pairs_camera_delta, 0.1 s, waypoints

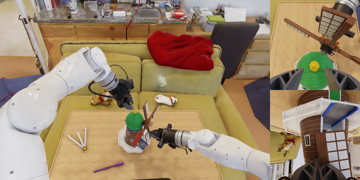R 82 225 959, -80 0 61, -49 58 -65, 0. L -18 73 851, 52 62 59, 1 68 -73, 29. Camera 979, 2 -74 -68

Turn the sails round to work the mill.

R: position x=-7 y=+12 z=-9 rotation rx=+0.0 ry=-0.2 rz=-0.1 | L: position x=+0 y=+0 z=+0 rotation rx=+0.1 ry=+0.1 rz=+0.3 grip=+1
